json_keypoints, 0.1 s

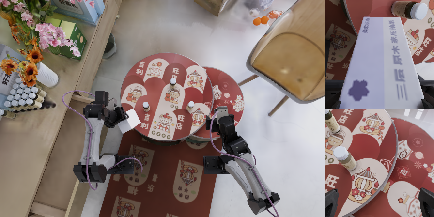R 237 -242 205, 72 10 -68, 15 -99 1, 88. L 220 243 211, 6 -39 -92, 36 -85 39, 55. Camera 6 31 1262, 25 0 -97, 0 -100 0
{"right": {"points": [150.4, -254.4, 286.5, 229.4, -188.6, 204.3, 245.5, -295.5, 205.3]}, "left": {"points": [212.7, 290.0, 321.0, 233.5, 211.3, 225.3, 206.2, 274.8, 196.4]}}

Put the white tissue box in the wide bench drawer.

{"right": {"points": [157.7, -260.8, 285.9, 232.0, -192.2, 201.1, 250.7, -300.2, 200.9]}, "left": {"points": [203.8, 317.6, 314.6, 213.5, 270.8, 203.2, 205.1, 302.9, 194.3]}}
